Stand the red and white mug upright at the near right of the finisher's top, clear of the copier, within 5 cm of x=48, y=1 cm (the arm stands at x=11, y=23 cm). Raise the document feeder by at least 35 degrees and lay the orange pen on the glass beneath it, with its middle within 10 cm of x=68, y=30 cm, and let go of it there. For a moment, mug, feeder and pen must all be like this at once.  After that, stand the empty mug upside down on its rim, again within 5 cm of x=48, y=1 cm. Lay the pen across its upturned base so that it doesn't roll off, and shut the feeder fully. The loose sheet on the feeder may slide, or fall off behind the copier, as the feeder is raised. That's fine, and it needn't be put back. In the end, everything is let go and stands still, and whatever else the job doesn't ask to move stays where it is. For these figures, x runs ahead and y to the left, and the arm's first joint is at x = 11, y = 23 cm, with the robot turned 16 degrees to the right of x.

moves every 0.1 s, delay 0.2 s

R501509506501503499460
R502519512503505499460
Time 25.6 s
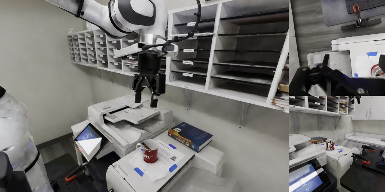C520 R501549357489595472441517579087e407467315

R503531519505509498460
R503540525506511497464
R503544527506513497474
R501533521505510498483
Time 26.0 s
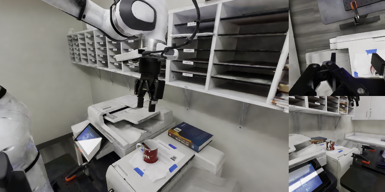C520 R502554360489596474444516582061e408467316

R501533522505511498492
R502534524506512497500
R502539527507513496500
R501530521505510497500
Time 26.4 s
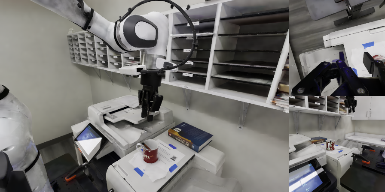C520 R503565366489597480453513587040e412466319

R500532522505510497500
R501533524505511497500
R501538528506513497500
R500530521505510498500
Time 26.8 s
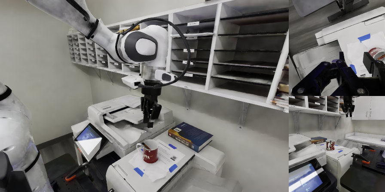C520 R504576373491599487463509593040e416466322

R501532522505511498500
R502534524506512497500
R502539527507513497500
R500531521505510498500
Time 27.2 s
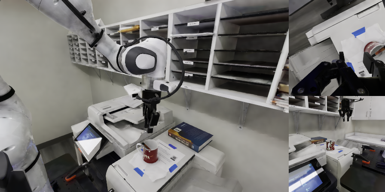C520 R504585378492599492472506596040e419466325

R501533521505510498500
R502534524505511497500
R502538527506513497500
R501530521505510498500
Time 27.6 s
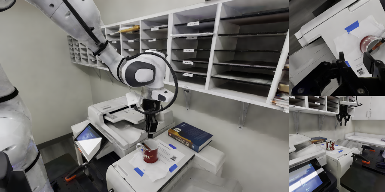C520 R505595384494600498481501598040e424467329

R501531521505510498500
R502530520505510498500
R502529520505510498500
R501527518504510498500
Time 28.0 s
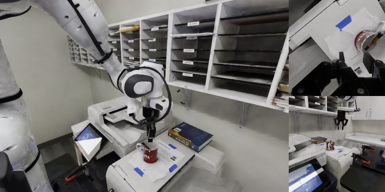C520 R506605391497600504491496600040e431469335

R501523516504509499500
R500515512503506499500
R500512510502505499500
R500509510502505499500
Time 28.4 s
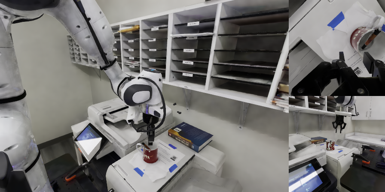C520 R507612395498600507498493600040e435470339

R500508510502505499500
R500509510503505499500
R500509510503505499500
R500510509502504499500
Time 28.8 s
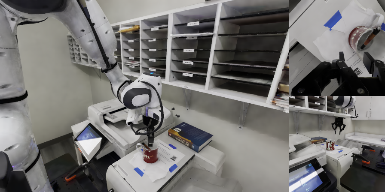C520 R507615397499600508501492600040e437471342

R499509508502504499500
R499506507502503500500
R499503506502503500500
R500501505
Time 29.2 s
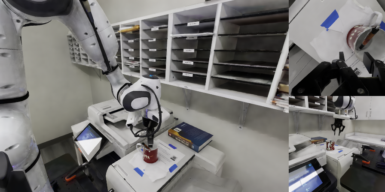C520 R507617398500600509503491600040e439472343

R500500504
R500500504
R500500504
R500500503
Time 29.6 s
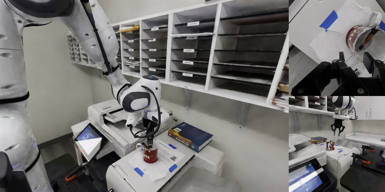C520 R507618399500600510504490599040e439472344

hold
hold
hold
hold
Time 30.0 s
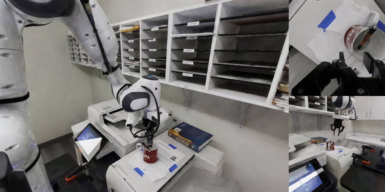C520 R507618400500599511505489599040e439472344

R500507501
R500513503499499500500
R501526506499497500500
R502537509499496500500
R503542509500496500500
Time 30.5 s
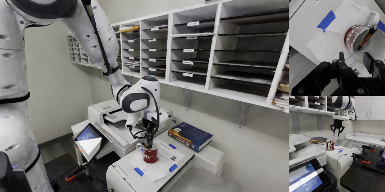C520 R506620400501599511505489599040e441474346

R505544509500497500500
R506539507
R507534505
R507524504
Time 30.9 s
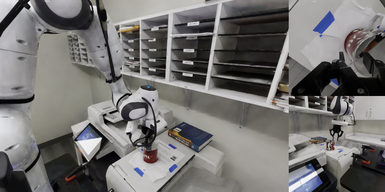C520 R505631402501599510504490599040e447478351

R507515503
R506507502
R506502502501497500500
R505500501501497500500
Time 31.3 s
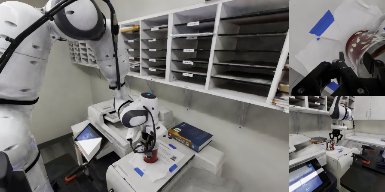C520 R506639403501600510504490599040e452483356

R505499500
R504499500500497500460
R504499500500497500460
R503500500500498500463
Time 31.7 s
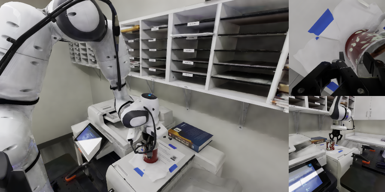C520 R506639403501599510504490599038e453483356

R502500499500499501472
R500501499500499501481
R499501500500500501491
R498501500499500501494
